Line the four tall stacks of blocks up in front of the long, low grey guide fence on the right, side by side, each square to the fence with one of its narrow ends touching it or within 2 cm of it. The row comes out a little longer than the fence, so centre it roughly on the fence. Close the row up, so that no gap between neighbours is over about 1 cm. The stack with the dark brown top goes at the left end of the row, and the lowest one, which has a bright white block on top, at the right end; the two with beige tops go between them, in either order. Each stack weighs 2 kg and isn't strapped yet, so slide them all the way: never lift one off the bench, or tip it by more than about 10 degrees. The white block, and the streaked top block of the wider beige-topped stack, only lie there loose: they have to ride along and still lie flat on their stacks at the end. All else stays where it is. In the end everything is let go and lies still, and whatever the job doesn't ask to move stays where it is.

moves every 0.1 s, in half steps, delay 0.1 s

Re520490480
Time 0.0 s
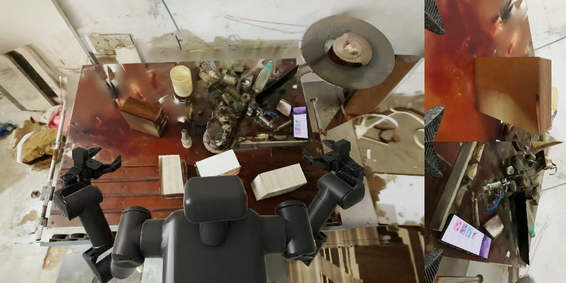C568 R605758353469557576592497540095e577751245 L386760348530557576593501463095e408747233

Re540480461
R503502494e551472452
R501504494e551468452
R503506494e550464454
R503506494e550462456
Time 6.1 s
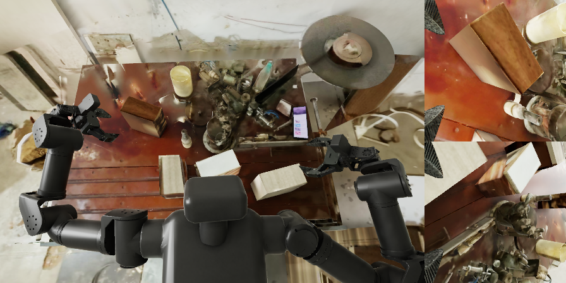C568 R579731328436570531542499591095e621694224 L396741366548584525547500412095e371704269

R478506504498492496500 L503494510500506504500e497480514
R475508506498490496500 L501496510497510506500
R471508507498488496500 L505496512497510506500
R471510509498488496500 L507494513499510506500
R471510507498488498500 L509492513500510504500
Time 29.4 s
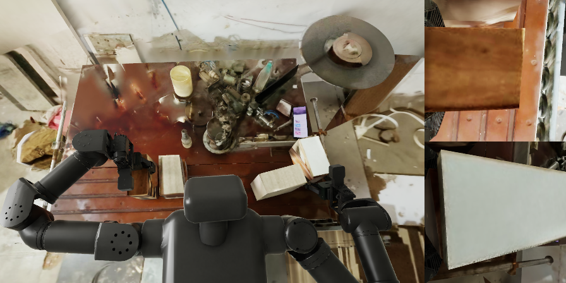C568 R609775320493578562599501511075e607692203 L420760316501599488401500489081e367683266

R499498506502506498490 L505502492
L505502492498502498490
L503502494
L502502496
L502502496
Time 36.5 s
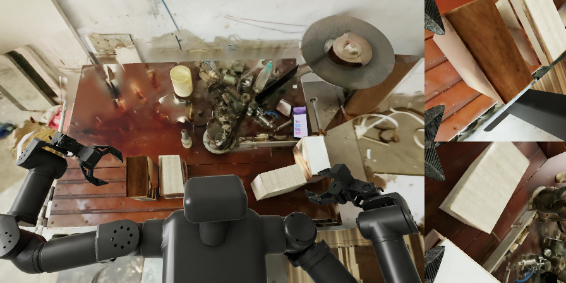C568 R591744305457582538565499576089e604668200 L401748313551582473453501412094e365683248

R478490500496478498500 L507524495492480483500
R480492502496480500500 L505526492491484487500
R482494502496480500500 L507526493491486487500
R482492502496478498500 L511526495493484483500
R480492502496480498500 L507528493493484485500e500494502
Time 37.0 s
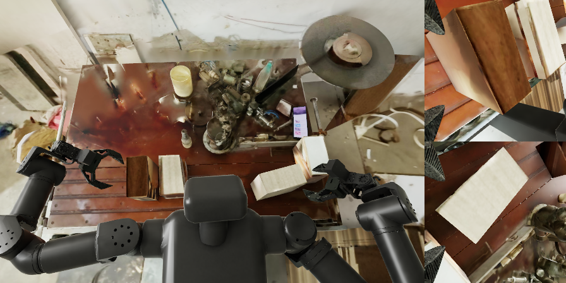C568 R586741306453584528550499587089e609667205 L404754313566572478467502406094e365684247

R480494502496478498500 L507528493493484487500e500494504
R480496502496476500500 L509530491493486485500
R480496504498478500500 L509528491493488485500
R482498504498478500505 L509530491493488487500
R480498502498476500505 L511530495495486488500
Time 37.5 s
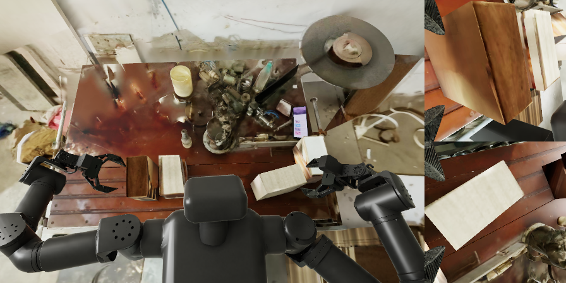C568 R582740307451585519534499594089e614667211 L406759312576563484479501402094e365684248

R482498502498478500500 L509528493495488488500
R482500502498478500500 L509528493495488488500
R482502502498476502500 L511528495497488488500
R482502500496478502500 L511528493497490488500
R484504501496480502500 L509528493497490490500
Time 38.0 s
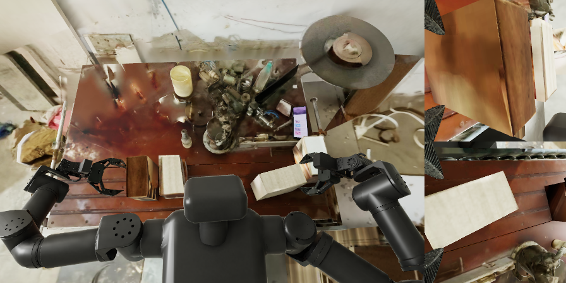C568 R577739309448585508514499599094e619668219 L409765312584553493490502400094e365686250

R484506501498478504500 L509528493497490492500
R486506499498480504500 L507526493497490492500
R490506497498488502500 L505520494497494494500
R490506497498488504500 L505518494499494494500
R490506495496486504500 L506516497501494494500
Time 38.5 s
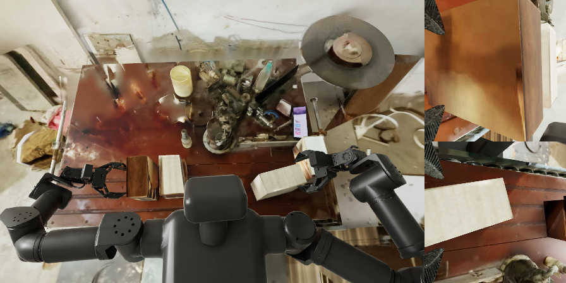C568 R574740309446584500497498600094e623670226 L411770312589546500499502400094e366689253

R492508495496488504500 L505520492498494496500
R492506497498488504500 L504518496498494496500
R494506495498490502500 L504516496498496496500
R496506496498494502500 L502512496498496496500
R496506496496494502500 L502510496
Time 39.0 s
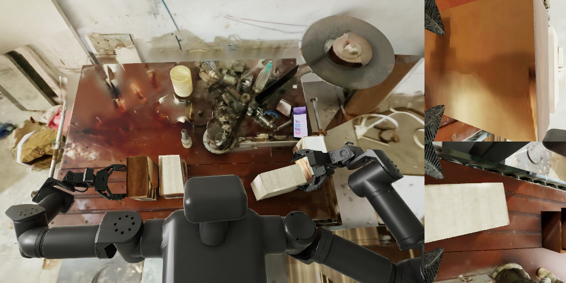C568 R572741309445583495488498599094e625671230 L412774311591542504504501400094e366691256

R496506496496494502500 L502512496498496498500
R494504495498494504500 L502512498
R497504494496494504500 L502514496498496498500
R499506494496494502500 L502512498
R496506496498494502500 L502512496500496498500
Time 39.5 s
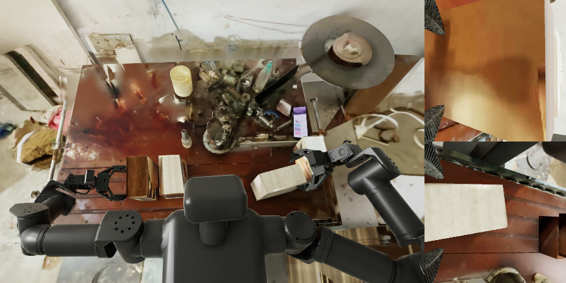C568 R571742309444582491483499598094e626672233 L413776311591541507507500400094e366692257

R497504494498494502500 L502510498
R499504494496494502500 L500512496498498498500
R498506496496494504500 L500512498498496498500
R496506496498494504500 L500512496
R497506494496494502500 L500512496498496498500
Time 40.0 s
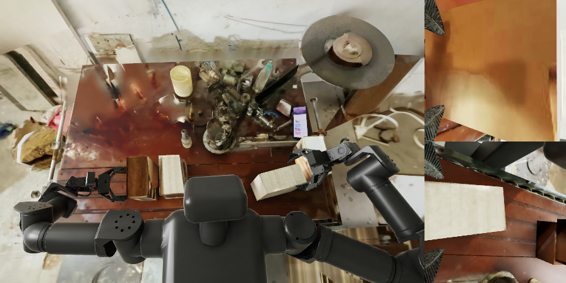C568 R570743309443581488478498597094e626673235 L413779311591539510511500401094e367694258

R499504494 L502508500
R500504496 L500506496
R502502496
R501502494
R501502494
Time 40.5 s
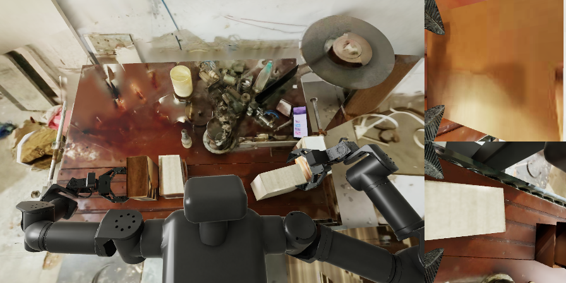C568 R570743309443581486476500597094e627673236 L413780311592538511512500401094e367694259

R501502494
R501502494
R500502496
R500502496
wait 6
R496504498 L504500500
R494508495 L508500501
R491512493 L514500501
R489516493 L516498503
R487520493 L518496504
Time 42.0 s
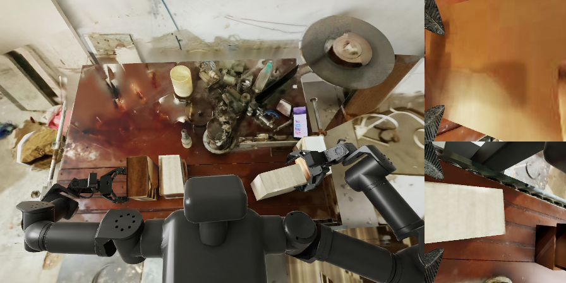C568 R569745308443581486476500597094e627673237 L415780311592539511512499401094e367694259

R485522493 L518496504
R482522494 L518496504
R482522494 L518496504
R482522494 L524494504
R483522492 L526494504
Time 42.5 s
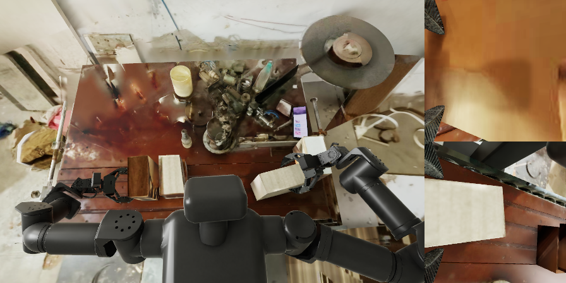C568 R565750307443581486476500597094e627673238 L418780311591539511513499401095e366693258

R483522492 L528494503502502496500
R482522494 L530494503
R484520495 L532494501
R486518495 L530494501
R492510497500500500461 L526494502502500496500
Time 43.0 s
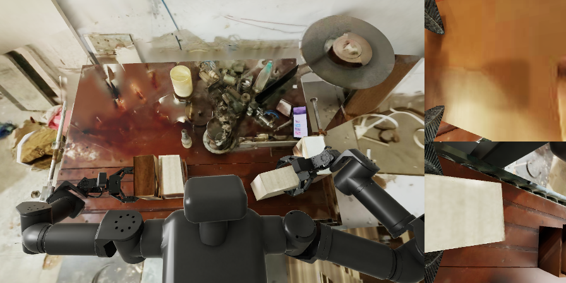C568 R562756306443581486476500597094e627674239 L424780312592538511512500401095e366693258

R496504498500500500461 L524494502
R498500500502500500465 L522496500
R498500498502500500471 L520496500
R498500498500500500471 L518496500
R498500498500498500471 L520494502
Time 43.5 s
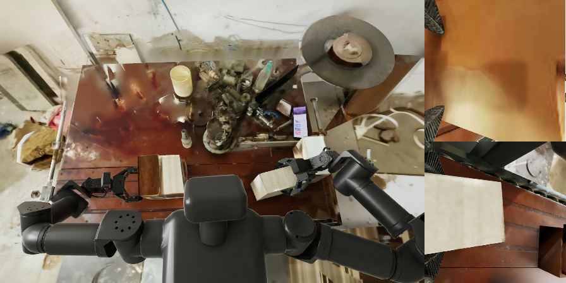C568 R561757306443581486477500597084e627674239 L429780312592537512513500401095e366693258

R500500500500500500490 L520494502500500496500
R500500502500504500490 L524494502
R499500506500510500490 L530494503
R501500508500514500490 L534494503
R505500512500520500490 L536492501
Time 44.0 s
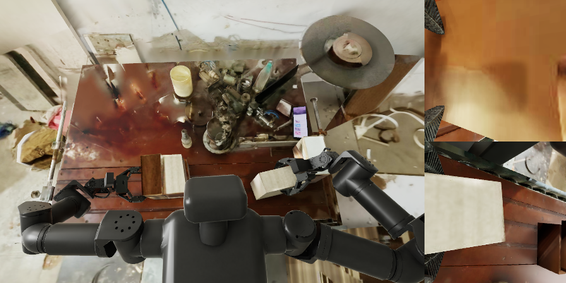C568 R561757306442581489480500598084e627673239 L432780312592536513514500401095e366693258

R507500517500524500490 L536492501503502494500
R508500519500528498490 L536492503503502494500
R508500519500528498490 L536492501
R508500519500528498490 L536492501
R508500521500530500490 L536492501502502496500
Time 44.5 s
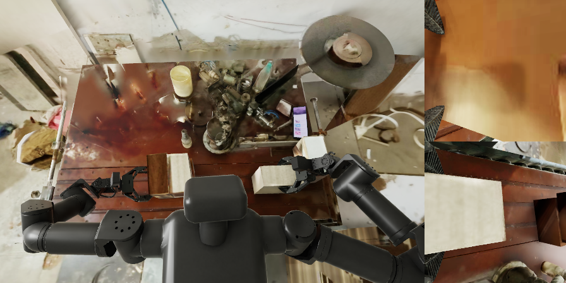C568 R561757311441581501503500600085e626672234 L438780313593535513514500401095e366693259

R510500521500530500490 L534492501
R510500519500528498490 L536492501501500494500
R510500519500528498490 L536492501
R510498519502528498490 L538492501
R510498519502528498490 L536494499
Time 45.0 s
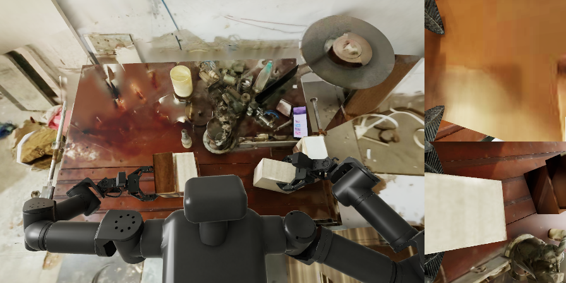C568 R563757316444581518531501595085e625672230 L445780314593533514515500401095e367694260

R510498521500530498490 L536492499503502494500
R510498521500530498490 L536492501503502494500
R510498521502528500490 L536492501
R510498521502526500490 L536492499
R512498521502528498490 L536492499
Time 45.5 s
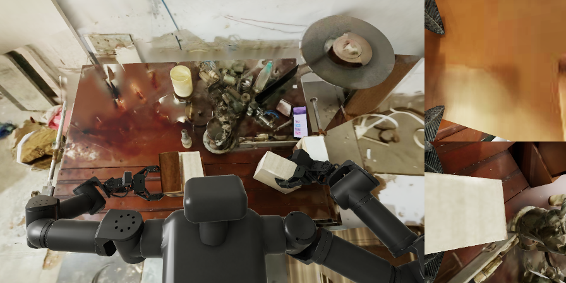C568 R565757322450581532554501584085e624673227 L452780314594532515516500401095e367695262

R510498519500528498490 L538490501503502494500
R510498519500528498490 L538490501503502494500
R510498521502526498490 L536492501
R510496521502526498490 L534492499
R510496521502528500490 L536492499500502496500e502512502
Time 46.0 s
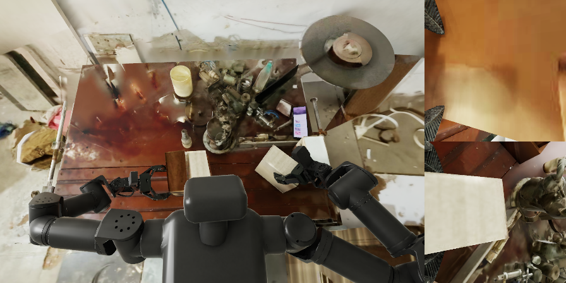C568 R567757326461581543574501567086e624675228 L458780315594531515516500401095e368697264

R510496521502526500490 L536490501e504514502
R510496521502526498490 L536490499
R510498521502528498490 L536492499503502494500
R512498523502528498490 L536492501503502494500
R512498523502526498490e507516515 L536492501
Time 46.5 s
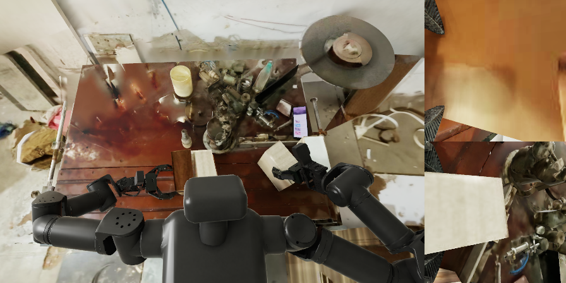C568 R569757329470581550586501551085e625677229 L465779316595528515516500401095e368699265

R500500500500500500471 L500500500500500500500
R500500500500500500470 L500500500
R506498503500516500471
R502498504
hold
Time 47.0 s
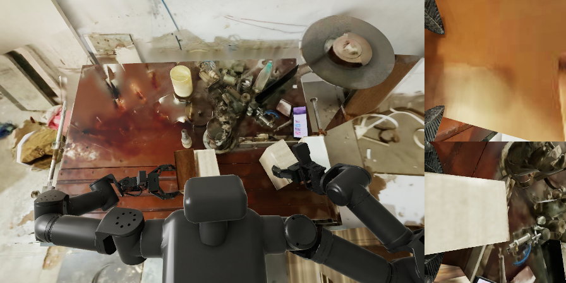C568 R570757331475581552591500543085e625678230 L466779316595528515516500401095e369700266

Re500490502
R502498504 L504498500
R502498504e500506500 L506498503
R503496506502504500490e500510498 L510496503
R505494509502506500490 L512494503
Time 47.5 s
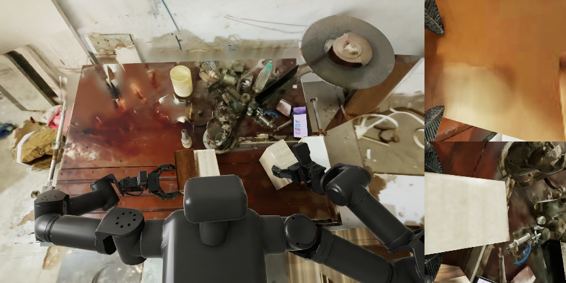C568 R570757331475581553591500542085e625678230 L467780316595529515516500401095e369700266

R505494509502508500490 L516492503
R507494511502512500490 L520490502
R507496513502512500490 L524488502
R507496513502512500490 L528488505
R507494513502512500490 L530488505
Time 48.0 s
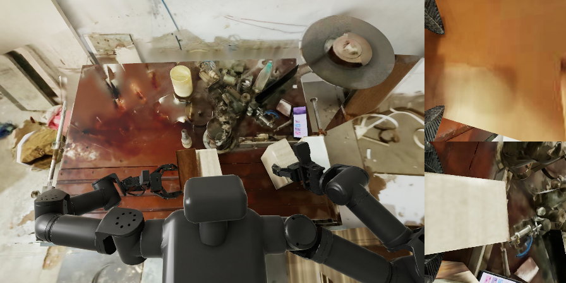C568 R572757332480581554594501534085e625678231 L469780316594530516517500401095e369700267

R509496511502512500490 L532490503
R509496513502512500490 L532490503502502496500
R509496513502514498490 L532490503
R509496513502512498490 L530490503
R507496511502512500490 L530490503502502496500
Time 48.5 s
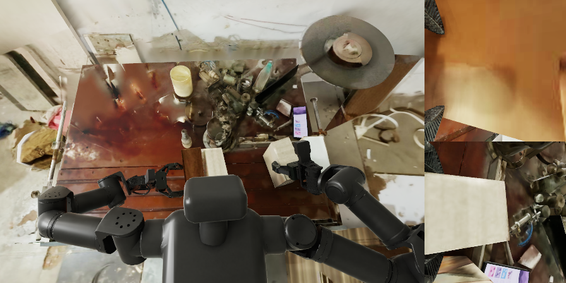C568 R573757334486582556597501524085e626679232 L475780318594529516516500401095e370702269

R509496511502512500490 L532492503502504496500
R509496511502512500490 L532492503500504496500
R509496513502512500490 L530492505
R507496513502512498490 L530492505500504496500
R507496511502512498490 L530492505
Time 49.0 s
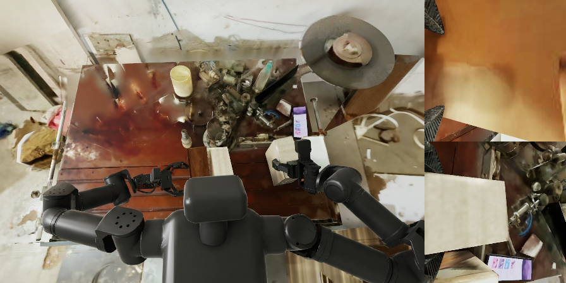C568 R575757335492581557599501513085e626679234 L481780319595528514515500401095e372704272

R507496511502512500490 L530492505
R507496509502512500490 L528492505502504498500
R505496509502510500490 L530492505
R503496506 L530492505
R501496506 L530492503e507516507
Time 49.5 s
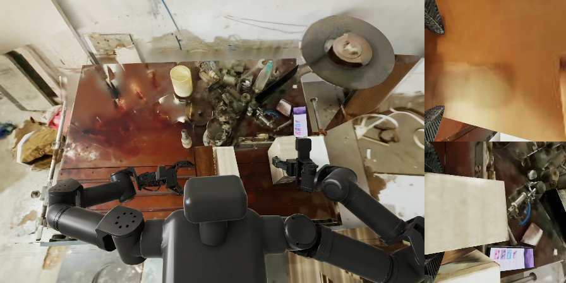C568 R576757337497581558600500504085e627679236 L487780320595527512513500401095e374706276

R502496504502502500514 L530490503500504496500e508516505
R502496504502502500509 L530490503
R502496504502502500507 L530492503
L530492503500504498500
L530492501
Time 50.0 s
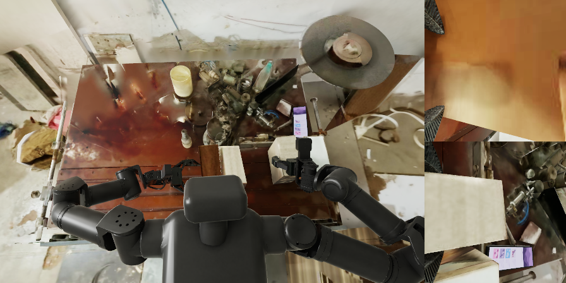C568 R577757338498581559600501503093e627679236 L493779321596527511511500401095e376709278

L530492501
R500490498e498510496 L530492501502504498500
R498482496e499510492 L530492501
R498472498 L528490503
R500468498 L526490502
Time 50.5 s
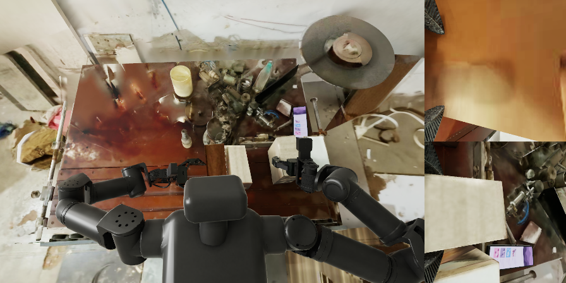C568 R576754336498581559600501503093e626680234 L498780322596527509509501400095e378711281

R502470498 L522492500500504498500
R502470496 L522492500
R503470494 L522492502
R502472498 L522492502
R502472498502496498500 L522492502
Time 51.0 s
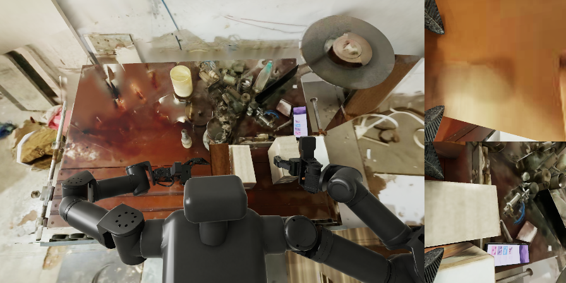C568 R577747335498581559600501503093e626680231 L502779322596527508508500400095e380712284

R505470494 L526492502500504498500
R506478499 L522492500
R512482499502490500500 L520492502
R515480493502480500500 L520492502
R524478500504486498500e490520477 L520492502
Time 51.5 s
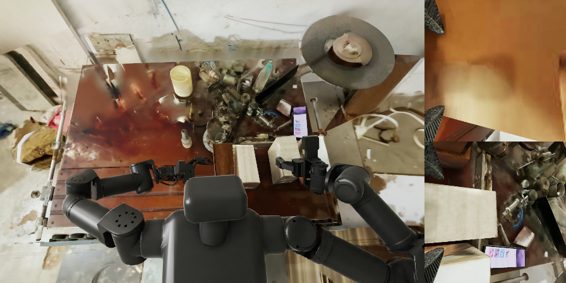C568 R577743333493581558599501511093e625680228 L506779322596527507507500400095e381714286

R522480496506486499500e488526473 L518492502
R519478494508482501500 L520492502500502498500e508512501
R523474490508482501500 L522492502e510514503
R518480496506488501500 L516490501
R517482492508488501500 L516492499502502496500
